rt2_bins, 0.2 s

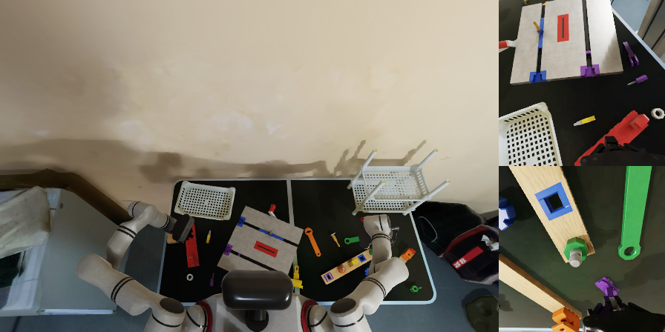R 345 -626 38, 6 -50 -87, 99 10 1, 9. L 322 269 152, 1 -33 -94, -88 44 -17, 0. Camera -12 21 1329, 50 0 -87, 0 -100 0

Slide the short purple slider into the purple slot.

0 128 128 129 128 128 128 255 128 128 128 128 128 128 255
